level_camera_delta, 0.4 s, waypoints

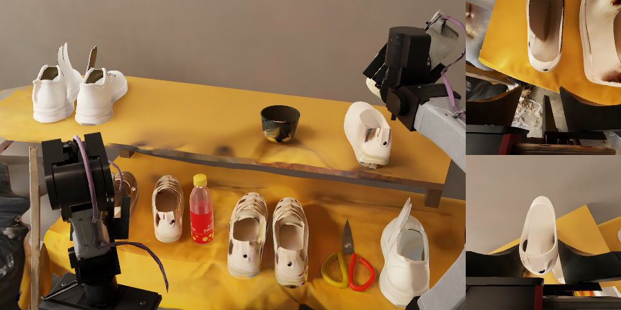R 328 376 931, 37 7 93, 79 50 -35, 66. L -311 786 912, -2 70 72, 100 0 2, 86. Camera 827, 0 52 85, 100 0 0

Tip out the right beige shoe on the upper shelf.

R548529488498488477460 L502500502500502499501
